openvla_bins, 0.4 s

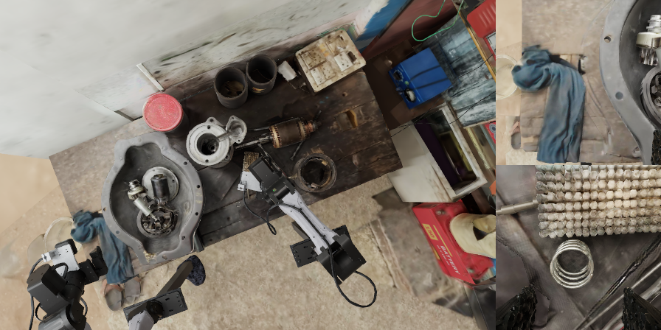R 56 62 1331, -16 -3 99, 16 -99 0, 52. L -451 249 1072, -17 -40 90, 94 -34 2, 93. Camera 1404, 0 -5 -100

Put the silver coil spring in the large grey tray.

129 128 129 128 129 128 141 128 128 128 128 128 128 253
